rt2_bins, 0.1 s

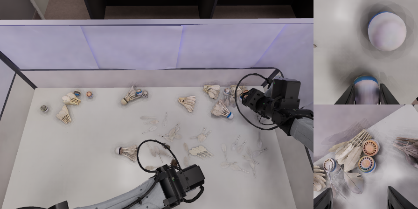R 484 -374 78, 64 6 -77, -38 -85 -37, 57. L 161 -30 21, -3 4 -100, -93 -36 1, 25. Camera 142 -10 763, 43 -1 -90, -1 -100 0

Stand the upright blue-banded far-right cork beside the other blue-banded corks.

0 130 129 123 127 129 127 106 128 128 129 128 128 128 206
